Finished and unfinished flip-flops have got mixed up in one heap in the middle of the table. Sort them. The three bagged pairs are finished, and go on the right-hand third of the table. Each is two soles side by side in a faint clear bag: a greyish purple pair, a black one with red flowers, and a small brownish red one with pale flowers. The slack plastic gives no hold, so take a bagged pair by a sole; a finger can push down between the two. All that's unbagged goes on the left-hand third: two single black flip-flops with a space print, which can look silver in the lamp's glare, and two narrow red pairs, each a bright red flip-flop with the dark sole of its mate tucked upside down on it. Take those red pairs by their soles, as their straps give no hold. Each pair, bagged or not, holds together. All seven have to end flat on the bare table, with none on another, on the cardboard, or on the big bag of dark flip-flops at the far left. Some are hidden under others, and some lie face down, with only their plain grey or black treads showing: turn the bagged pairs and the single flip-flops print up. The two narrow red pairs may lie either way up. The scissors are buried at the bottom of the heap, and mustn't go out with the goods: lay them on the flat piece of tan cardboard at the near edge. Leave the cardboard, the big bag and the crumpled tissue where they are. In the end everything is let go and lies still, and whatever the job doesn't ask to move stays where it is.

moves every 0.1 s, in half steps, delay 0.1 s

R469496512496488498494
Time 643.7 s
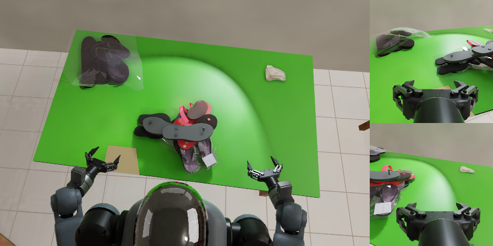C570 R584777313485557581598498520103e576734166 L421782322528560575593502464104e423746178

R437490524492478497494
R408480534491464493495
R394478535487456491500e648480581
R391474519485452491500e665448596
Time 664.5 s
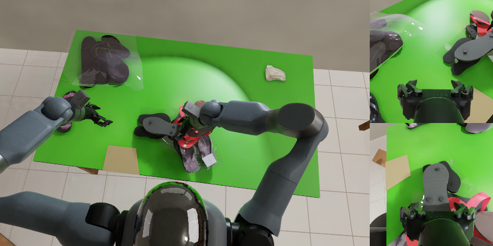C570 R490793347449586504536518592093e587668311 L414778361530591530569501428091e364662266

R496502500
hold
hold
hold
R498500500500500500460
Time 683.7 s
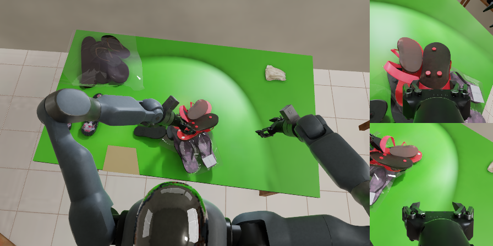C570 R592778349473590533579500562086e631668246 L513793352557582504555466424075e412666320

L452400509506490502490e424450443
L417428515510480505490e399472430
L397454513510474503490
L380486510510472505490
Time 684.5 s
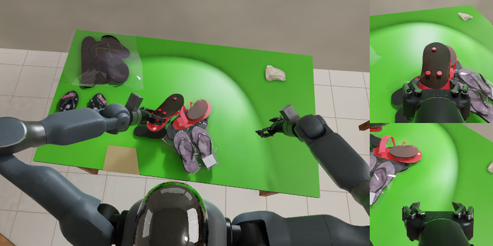C570 R592778349473590533579500562086e631668246 L469778362542582539582484446075e377663291

L383516516514464507490
L383518518514466507490e441560422
L381522516514468505490e445570421
L385534518514468505490
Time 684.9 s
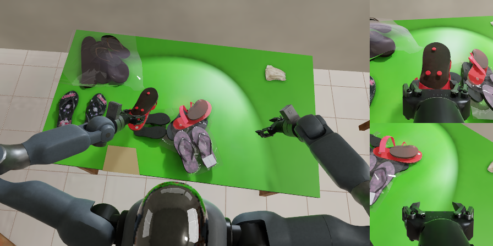C570 R592778349473590533579500562086e631668246 L446781366527579555593493465075e366672278

L389546517512468505490
L403570512510470505490e492542497
L415588512510472505490e506538530
L450594503506478506490
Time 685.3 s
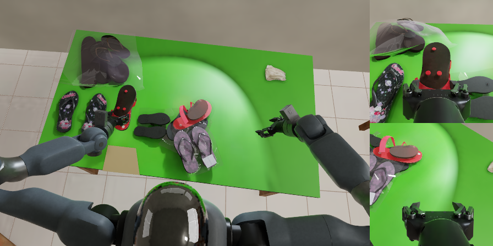C570 R592778349473590533579500562086e631668246 L423794370509572569599498489075e363682275

L474588502504484506490
L494570500502494502490e521534551
L492560499e512534527
L496536502
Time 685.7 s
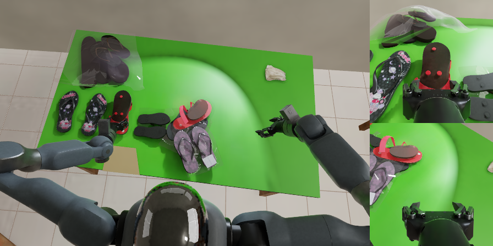C570 R592778349473590533579500562086e631668246 L420809370502571570600501496075e367687285

L500522502
L500512500
L500508498
L500504496
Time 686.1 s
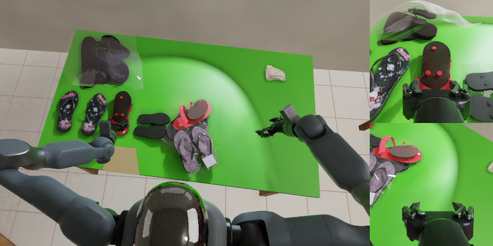C570 R592778349473590533579500562086e631668246 L420811371502570571600501496075e368689287

L500504496
L500504496
L500504496
L500504496
L500504496
L500504496
L500504496
L500504498
L500504498
R471504486498504504508 L500504498500500500524
R440508472498506506508 L500502498500500500524
R407510454497508510506e501502490 L499474490500500500521
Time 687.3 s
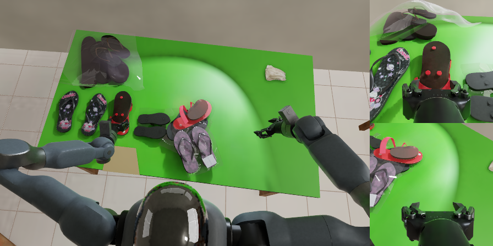C570 R586779347473590534581502559092e632669245 L420812370502571570600501496092e367688285

R390510447495512514500e500498494 L499440488500500500507
R384518437495514516500 L503420488496514500500
R379520434495516518500 L507418488490528503500
R375522434493514518500e496492528 L500426494488534505500
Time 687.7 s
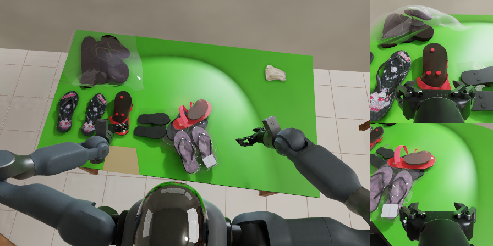C570 R564782336466587535587514548094e632671245 L419801365508576565599503485098e361686272

R378524436493514516500e489478553 L502432500488540505500e474524402
R392530437493512512500 L492438501486540507500e483530425
R396534437495510514500 L486438505486538507500
R414532447495508510500 L483438509488538507500
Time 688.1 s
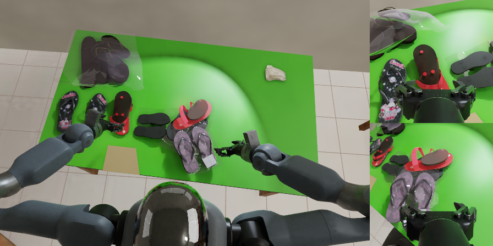C570 R544786327461584537589524539094e631670253 L420791362521584551590503457098e357687257

R429532453495506508500 L476440508486538507500
R462518476 L468440506486538507500
R489510485 L460440507489536509500
L469462512494518506500
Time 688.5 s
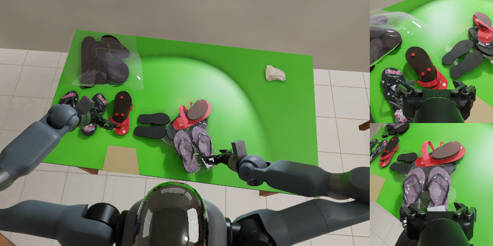C570 R532790320458583537589529535094e628672264 L415780359530591529570500428098e358682258

L487484515e505476510
L498496504e502488502
L499494508
L501492508
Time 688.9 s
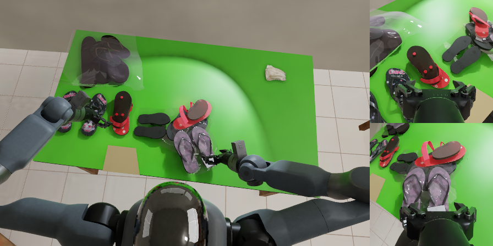C570 R532791320458583537589529535094e628672264 L413779360529591528569500428098e359678260

L501494508
L500494506
L500494506
L502494506
L502494506
L502494506
L502494506
L502494506
L502494506
L500496504
L500498502
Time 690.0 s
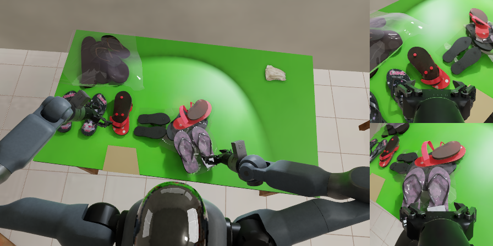C570 R532791320459583537589529535094e628672265 L413778361529591529569500428098e359678260

hold
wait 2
R495520510499504492500
R489540519501508486500
R483550517501508484500
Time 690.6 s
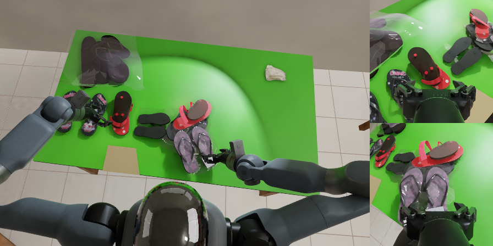C570 R532794323464585539592524532094e624672273 L413778361529591529569501428098e359678260

R483554517501508484500
R483546517501504490500
R487540513
R495528510
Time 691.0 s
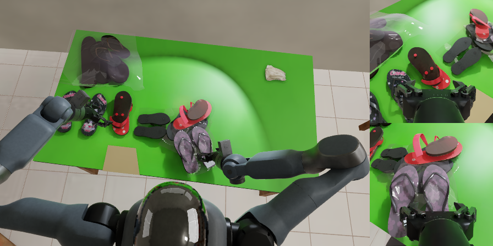C570 R529803326473587541594517528094e616676289 L413778361529591529569501428098e359678260

R497518508
R496508506
R498502502
hold
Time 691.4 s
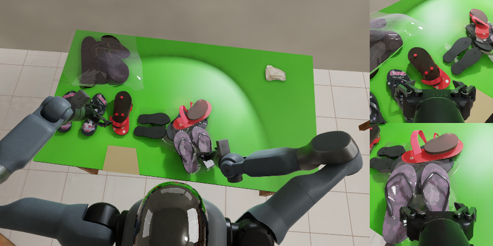C570 R528806327473587541595516528094e614679292 L413778361529591529569501428098e359678260

hold
hold
R498500498498500500460
R498500498498500500460
R498500502500500500460
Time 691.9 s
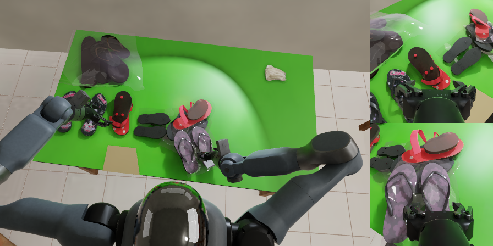C570 R528806327473588540595516528074e614679292 L413778361529591529569501428098e359678260

R500500502502500500460
R500500502502500500460
R500500498500500500460
hold
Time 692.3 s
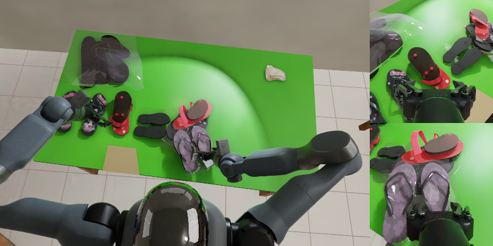C570 R528806327473587541595516528074e615677290 L413778361529591529569501428098e359678260

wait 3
R506466498
R510432497
R530404500502502500490
R552396495502504498490
R584418491504510498490
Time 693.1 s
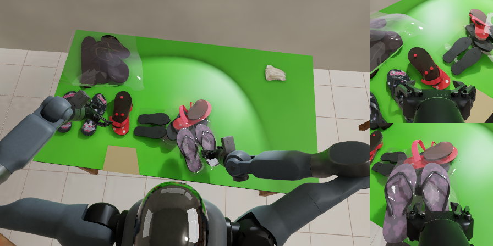C570 R534792326475588540595515527074e621672277 L413778361529591529569501428098e359678260

R610444489504512498490e581548290
R623476482502514498490e566634251
R623490488504516498490
R619500488504518500490
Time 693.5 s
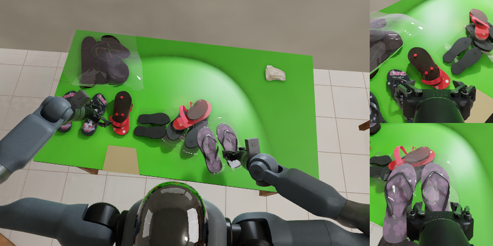C570 R557784322481589542597512520074e634683236 L413778361529591529569501428098e359678260

R640504493506522498490e469518358
R665516475499522492490e471454388
R674520467497522490490e467450400
R664520471499522490490
